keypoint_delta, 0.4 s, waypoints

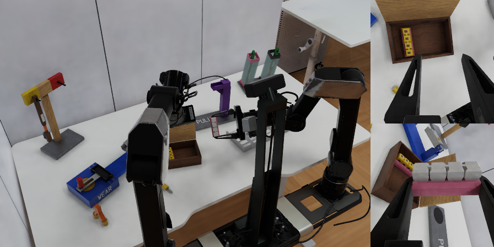R 88 765 891, -99 13 -8, -15 -81 56, 64. L -29 733 867, 11 81 57, 98 -18 8, 44. Camera 922, -1 65 76, 100 1 0

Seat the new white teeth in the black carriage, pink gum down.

R482495511500480490504537516 L503497499503499501494501499
